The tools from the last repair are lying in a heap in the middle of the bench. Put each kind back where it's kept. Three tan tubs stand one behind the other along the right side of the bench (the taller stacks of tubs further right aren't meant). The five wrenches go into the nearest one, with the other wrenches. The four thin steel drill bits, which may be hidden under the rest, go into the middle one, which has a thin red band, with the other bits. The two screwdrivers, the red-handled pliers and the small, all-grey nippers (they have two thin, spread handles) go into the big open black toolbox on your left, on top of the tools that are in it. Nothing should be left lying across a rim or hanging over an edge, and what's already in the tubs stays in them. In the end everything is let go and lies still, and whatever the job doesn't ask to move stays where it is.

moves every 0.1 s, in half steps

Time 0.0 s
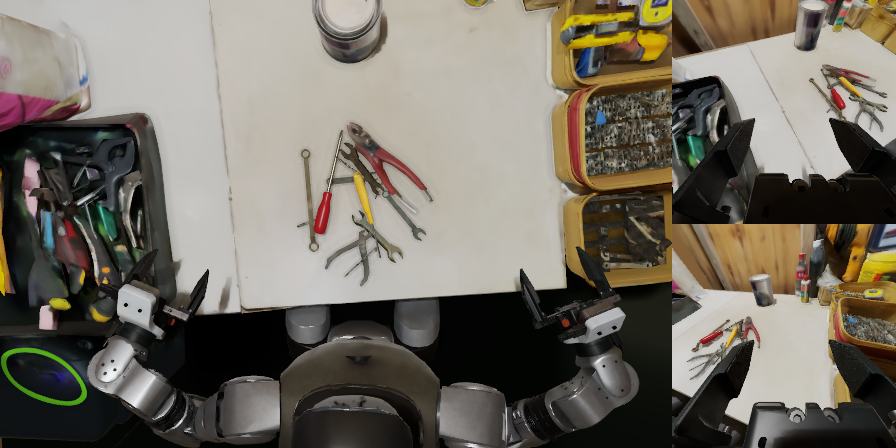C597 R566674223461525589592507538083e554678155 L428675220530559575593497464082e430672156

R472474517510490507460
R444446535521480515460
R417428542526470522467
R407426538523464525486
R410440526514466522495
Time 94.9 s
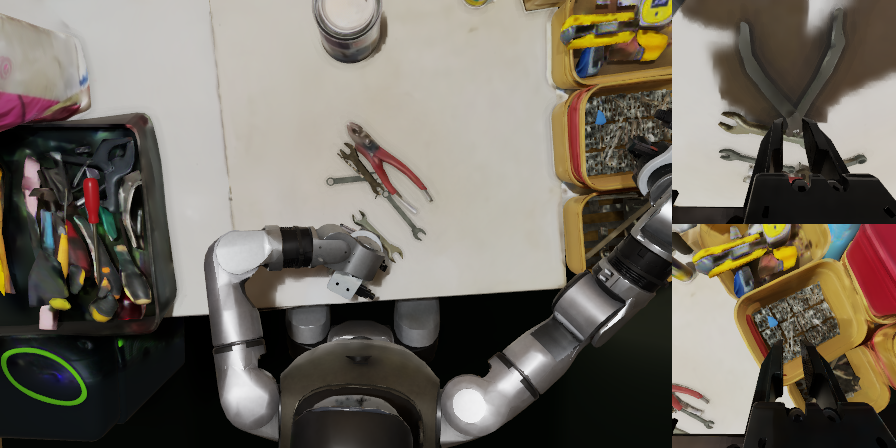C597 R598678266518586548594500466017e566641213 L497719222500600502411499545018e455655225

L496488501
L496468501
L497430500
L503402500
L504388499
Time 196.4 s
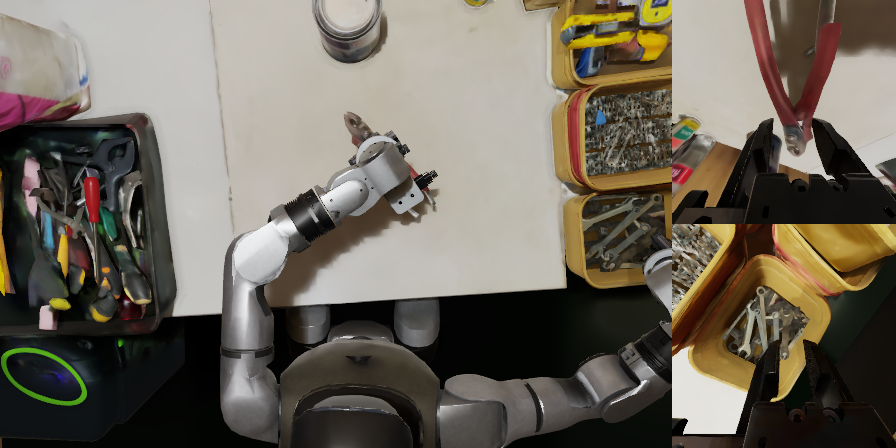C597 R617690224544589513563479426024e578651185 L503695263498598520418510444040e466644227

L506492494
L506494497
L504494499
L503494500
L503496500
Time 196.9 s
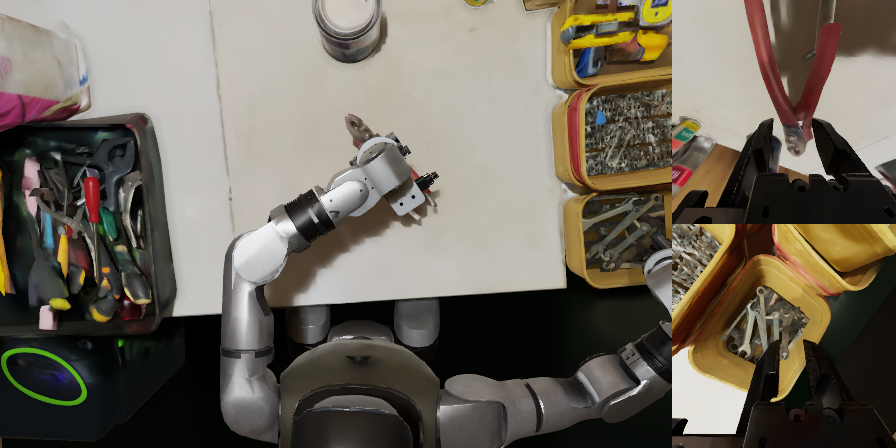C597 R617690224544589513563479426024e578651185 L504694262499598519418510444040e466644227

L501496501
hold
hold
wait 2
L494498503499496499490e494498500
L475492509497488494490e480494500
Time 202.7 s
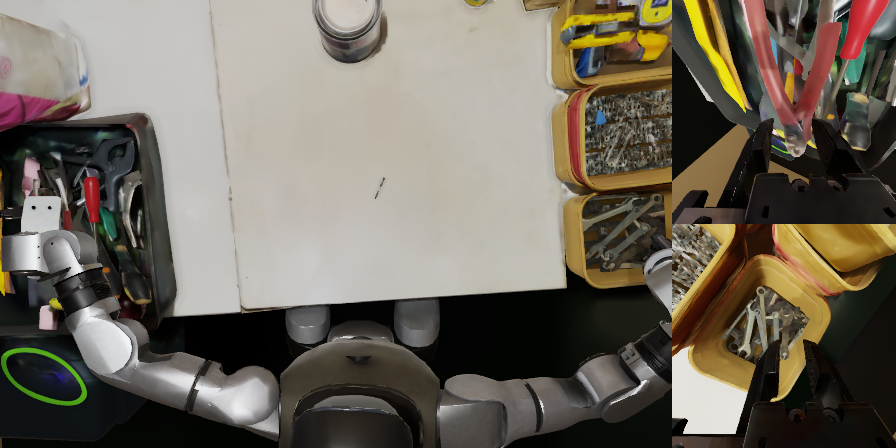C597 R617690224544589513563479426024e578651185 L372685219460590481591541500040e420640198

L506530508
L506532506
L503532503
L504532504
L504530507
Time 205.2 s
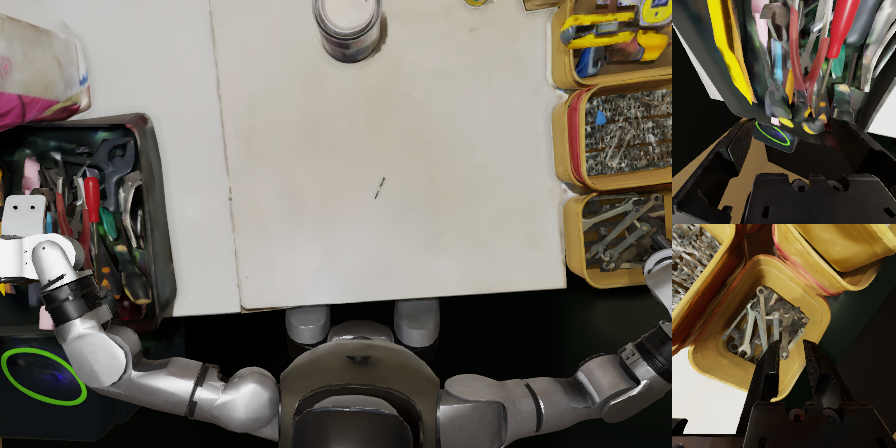C597 R617690224544589513563479426024e578651185 L375673220462591483592539502081e420635197

hold
hold
hold
hold
hold
R493494530506488494507
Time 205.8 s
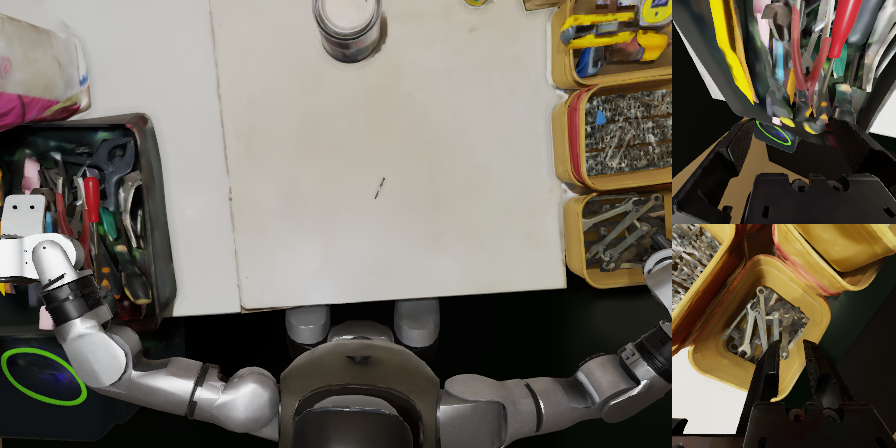C597 R616690225544589513564479426026e578651185 L375673220461590483592540501081e420635197

R486486560510476490507
R488486561510476487505
R485488561508474489500
R481484568510472487500
R482486558508474489500
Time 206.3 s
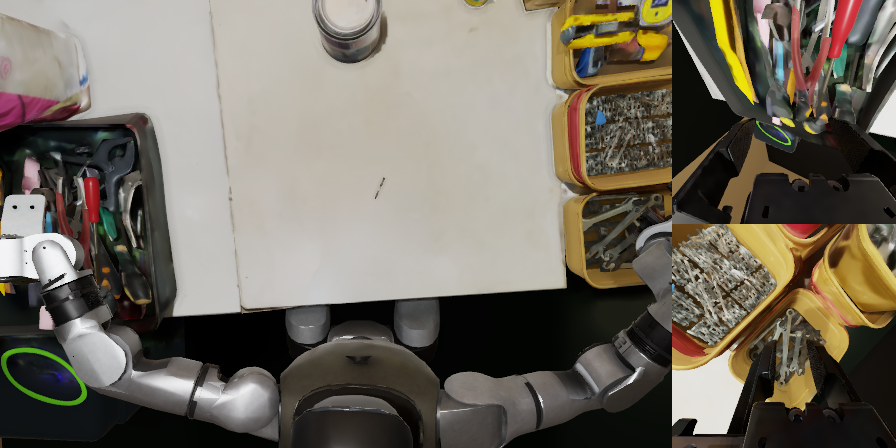C597 R612687238545584528575481437031e578650188 L375673220461590483592540501081e420635197

R479486558508474489500
R474486564510470487500
R477486558508474489500
R471490555507472490500
R462490561508468491500
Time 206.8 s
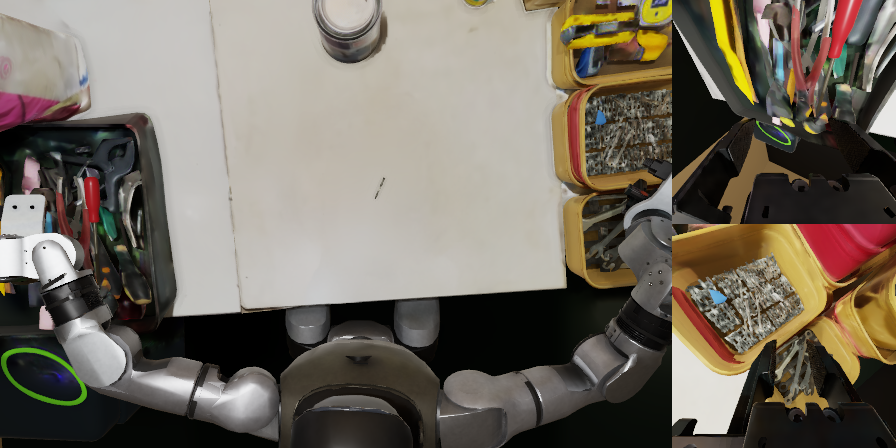C597 R606685251543579544586479454031e577650192 L375673220461590483592540501081e420635197

R469490551508472491500
R465494550507470490500
R454494556508466491500
R462492547507472493500
R457498547506470494500
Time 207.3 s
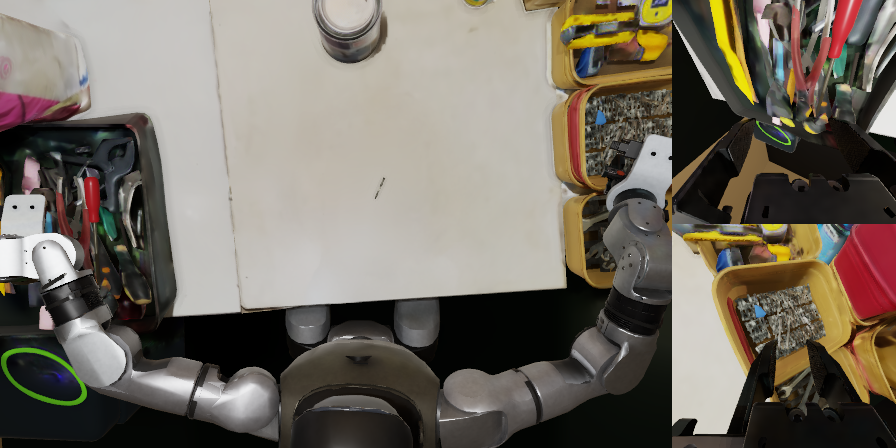C597 R598684261536575556593476472031e576649195 L375673220461590483592540501081e420635197

R448500550504464493500
R457500541506472494500
R452506537504470493500
R441506543504464493500
R427510546503456491500
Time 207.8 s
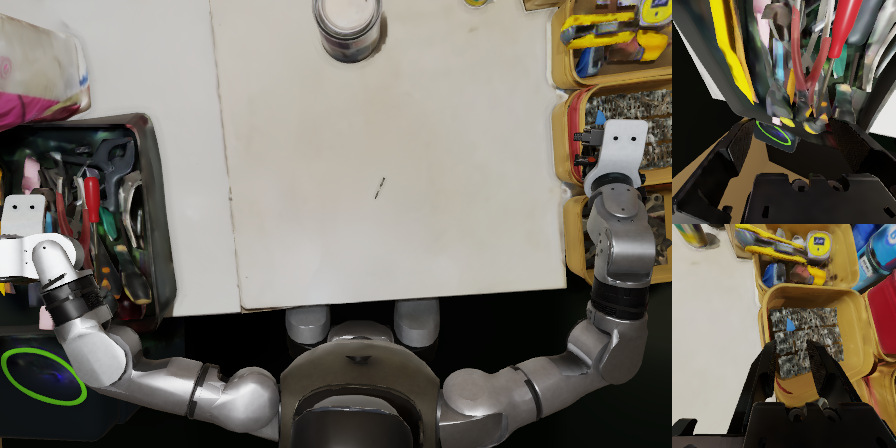C597 R586686270522573565596473497031e575650198 L375673220461590483592540501081e420635197

R426510545501454490500
R423518536498454490500
R423518533498454490500
R421520526498454490500
R421518523498452490500
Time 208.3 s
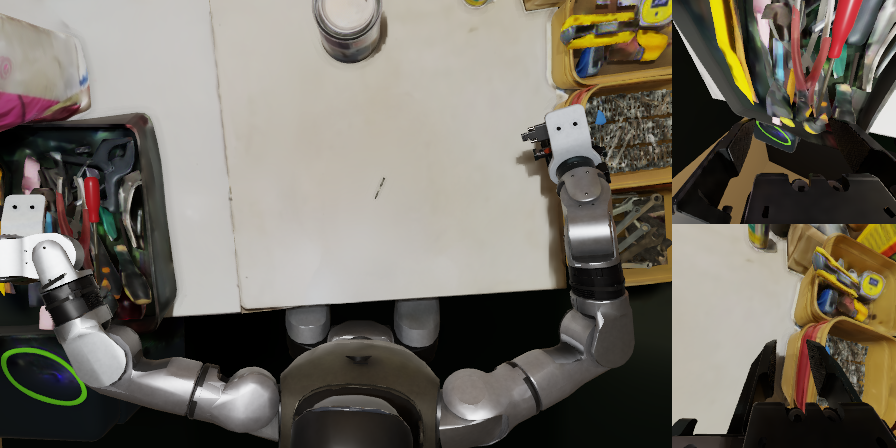C597 R572690275506574567591468527031e573650202 L375673220461590483592540501081e420635197

R422516519497452489500
R421514518497452489500
R422516511497454489500
R424514509497454489500
R422512505497452489500
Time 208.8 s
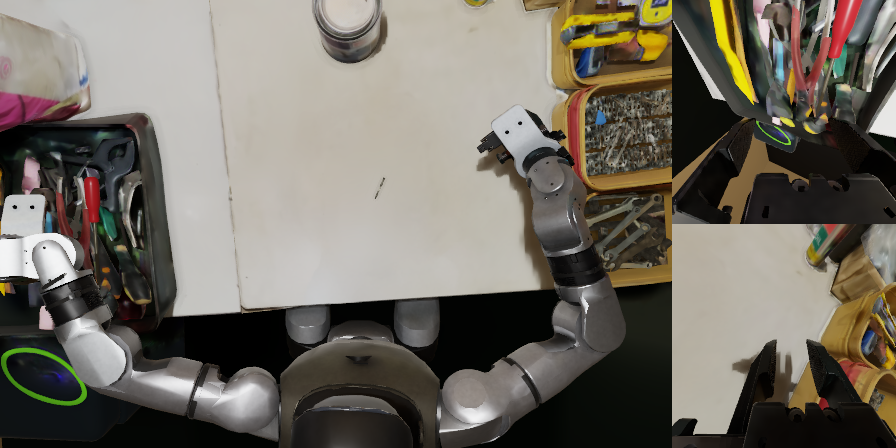C597 R555696276487578561572465560031e570651206 L375673220461590483592540501081e420635197

R425510505497452489500
R426512498497454489500
R425510497497454489500
R431508494497454486500
R428506494497452486500
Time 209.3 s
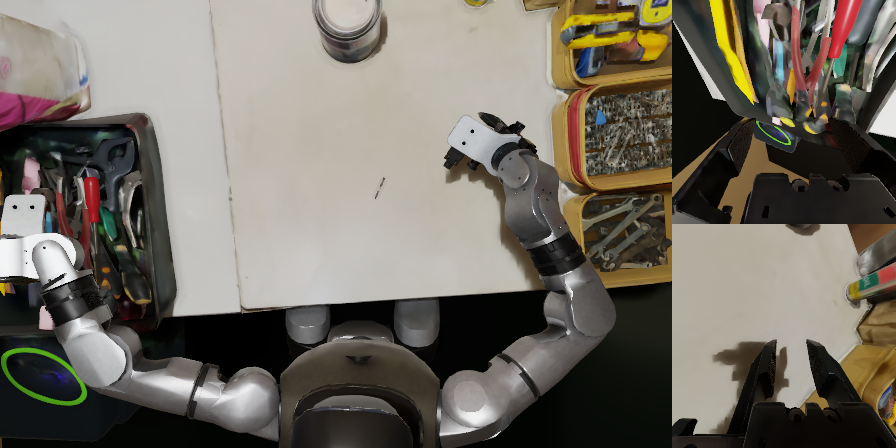C597 R541700274474583550545464582031e567652210 L375673220461590483592540501081e420635197

R432506489497452486500
R435506487497454486500e480508520
R436506485497454486500e479508519
R438502487500454486500
R443500484500454486500
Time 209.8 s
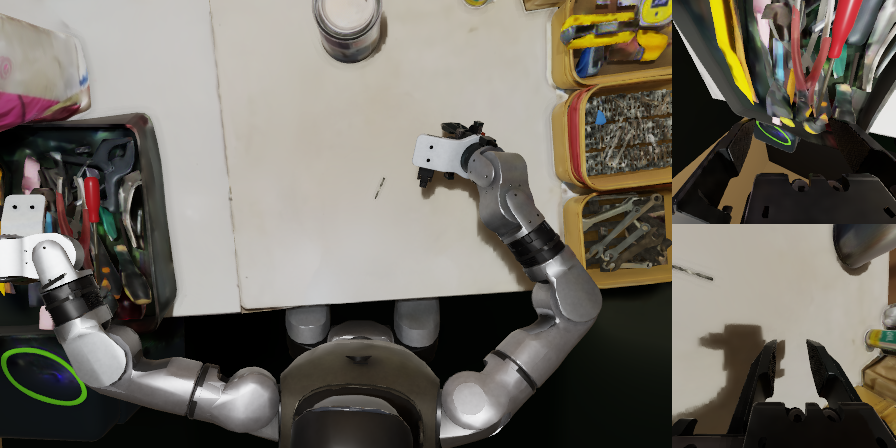C597 R528703269468588536512466593031e563653214 L375673220461590483592540501081e420635197

R442500482498454484500
R442500479498452484500
R446502478498452484500
R453502476500454483500
R452500478500454483500
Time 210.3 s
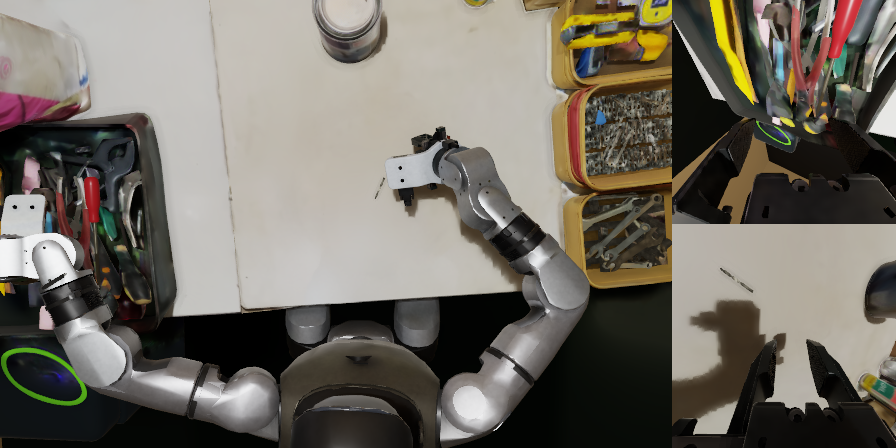C597 R519705263469593521477471593031e559652218 L375673220461590483592540501081e420635197

R455498478498454482500
R454498475500454483500
R463498475501456482500
R463498475501456482500
R462496474500454480500
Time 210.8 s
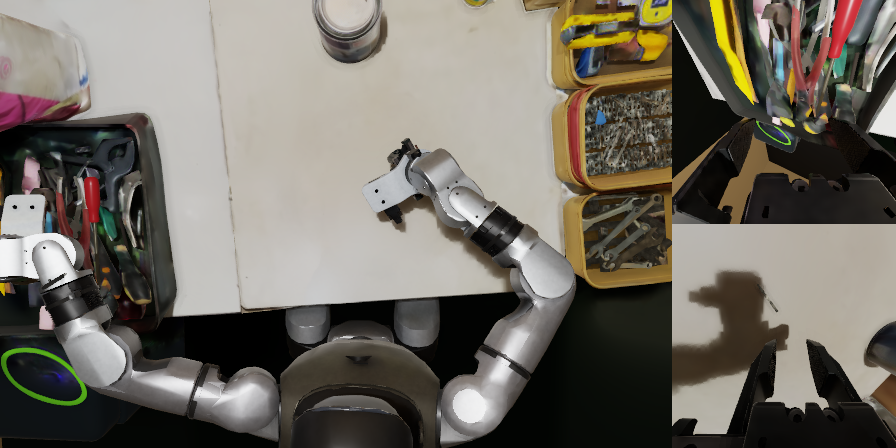C597 R511706256476597508445480581031e554651221 L375673220461590483592540501081e420635197

R464496476501454479500
R473498479503456477500
R477500480504456479500e470500513
R483498489503470486500e479502507
R483496495504472487500
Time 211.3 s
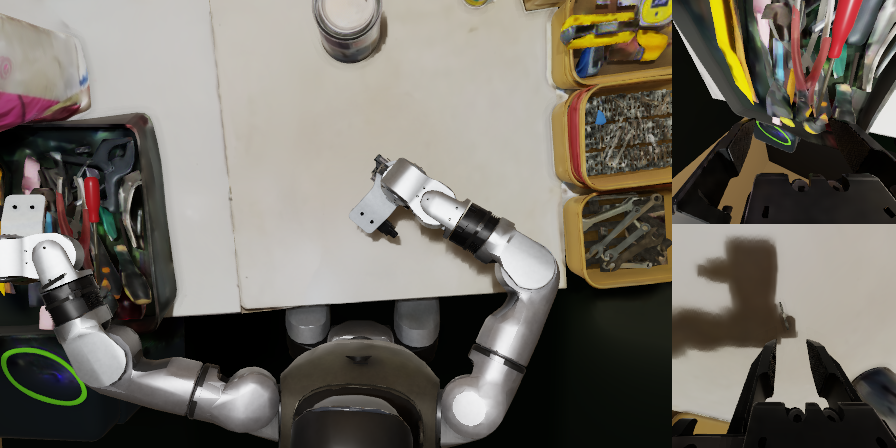C597 R507708250489599502422490562031e549650224 L375673220461590483592540501081e420635197

R483498492504474487500
R483498492504472487500
R487498496506476489500
R486500497504478490500
R489502500504482490500
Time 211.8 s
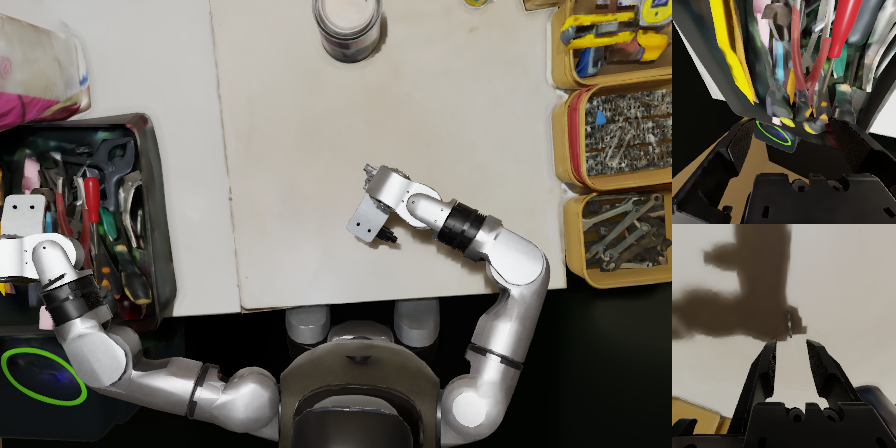C597 R506710247497600500413497549031e546651225 L375673220461590483592540501081e420635197

R489502500506482491500
R489500500506482491500
R489496503506486494500
R487494504504490496500
R490492510504494499500
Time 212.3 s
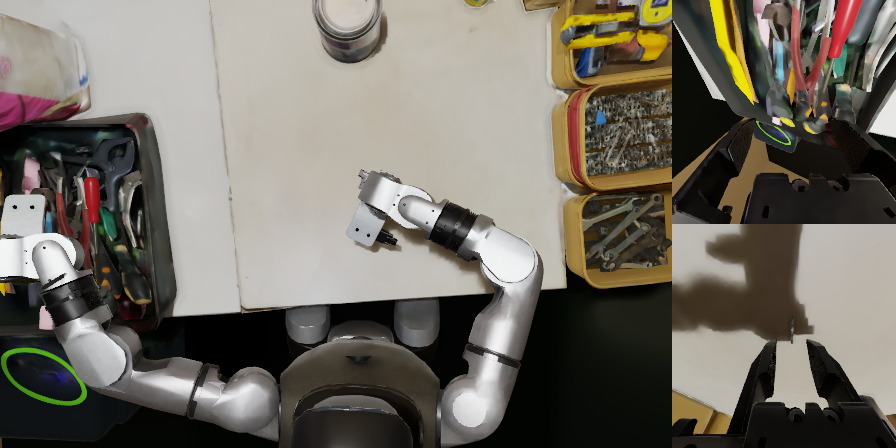C597 R506711246502600500409501542031e544651225 L375673220461590483592540501081e420635197

R489490509506496500500
R489490509506496500500
R489490509506496500500
R493494507
R496496504
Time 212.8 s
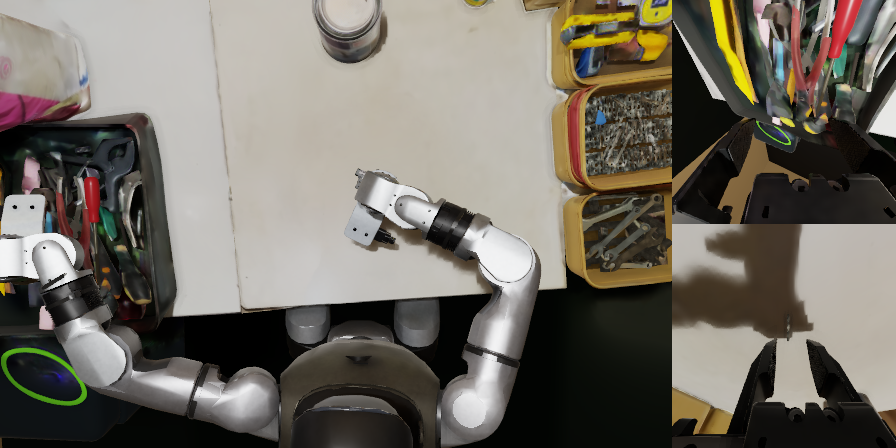C597 R505710247502600502408501540031e543650226 L375673220461590483592540501081e420635197

hold
hold
hold
hold
R503518500500498500488
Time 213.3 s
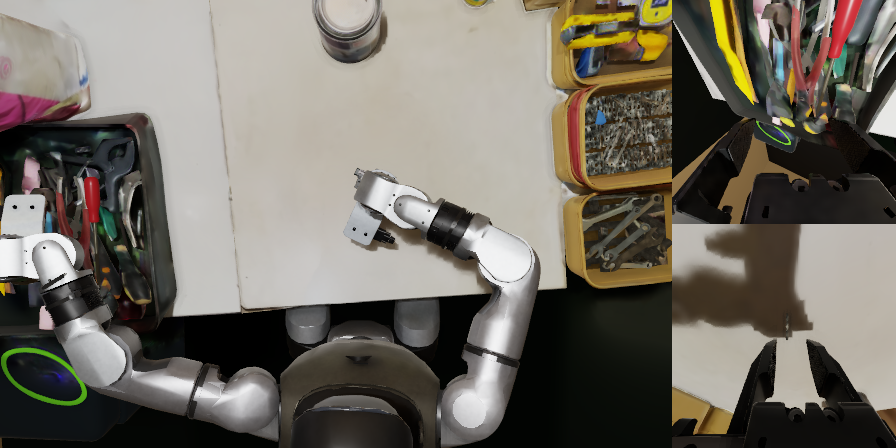C597 R504710247502600502408501540029e543651226 L375673220461590483592540501081e420635197

R507536501500496500488
R507540501500496500493
R507532501
R504528501
R504532499
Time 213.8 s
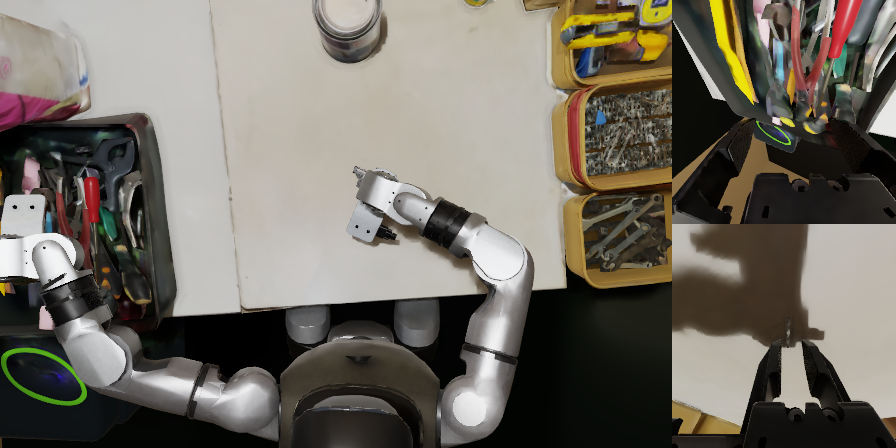C597 R505716248502600503407500538020e542653225 L375673220461590483592540501081e420635197

R504530499
R504526499
R504518499
R501514496
R501514496499502501479
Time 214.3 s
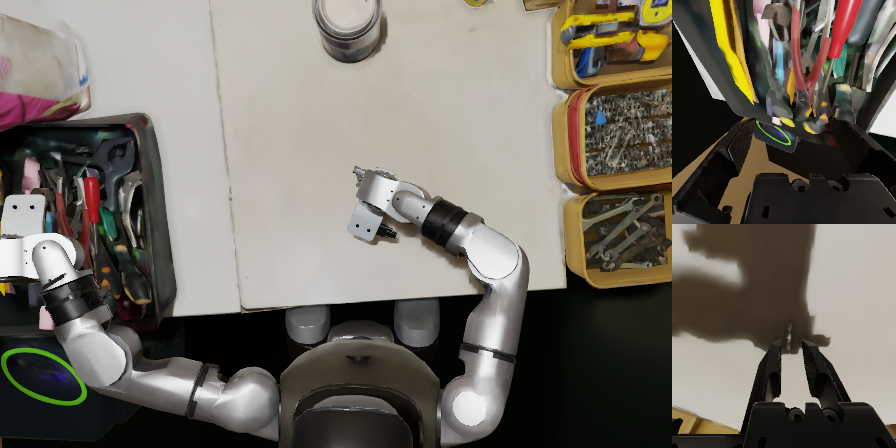C597 R505719248502600503407501537020e541654225 L375673220461590483592540501081e420635197

R501514496499502501479
R500514494499502504491
R500512492
R500510492
R500510492
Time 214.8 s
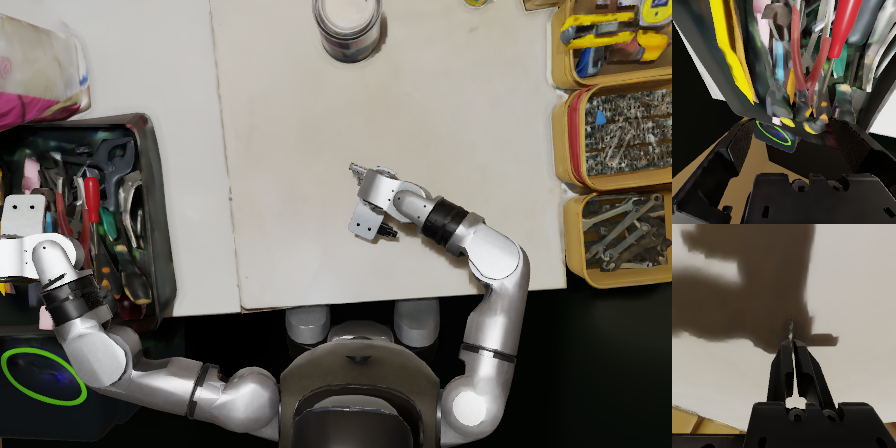C597 R506718249502600504407501537002e541654225 L375673220461590483592540501081e420635197

R500494492
R500476492
R501448490
R500422494
R494412492
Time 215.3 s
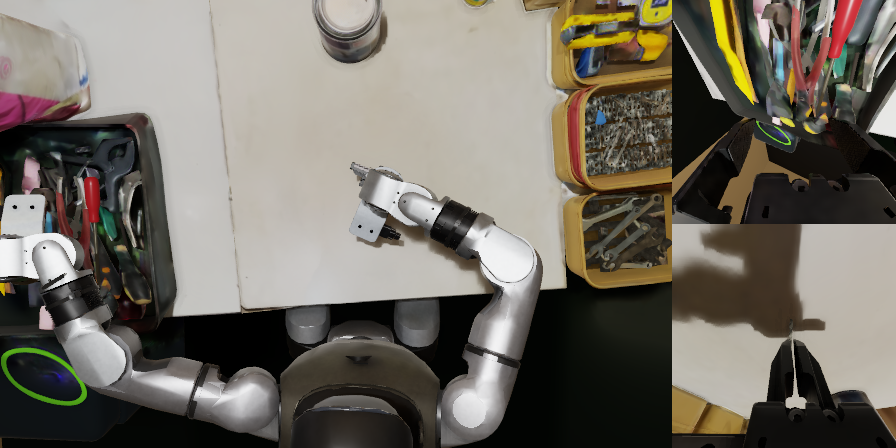C597 R506709249502600504407501537002e544650226 L375673220461590483592540501081e420635197

R494412492
R496444490
R497476492
R499496493
hold
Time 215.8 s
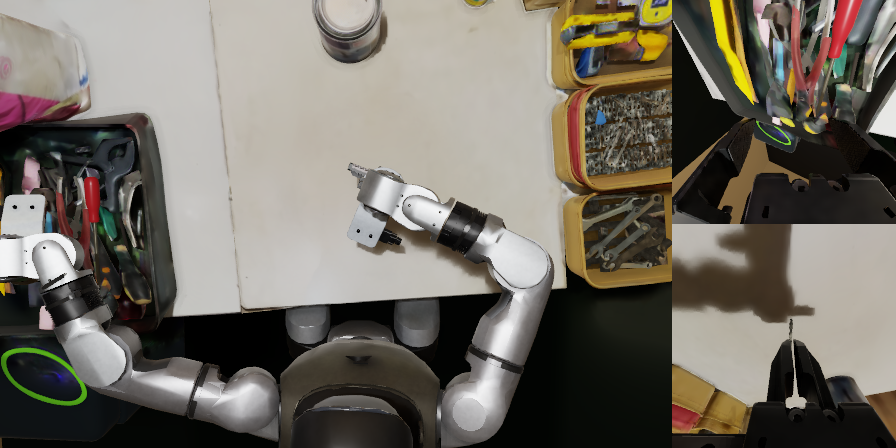C597 R506700248502600504407501537002e545645226 L375673220461590483592540501081e420635197

hold
R517496514499518501499
R534494534501532501499
R549492545504544501499
R553492546506546503499
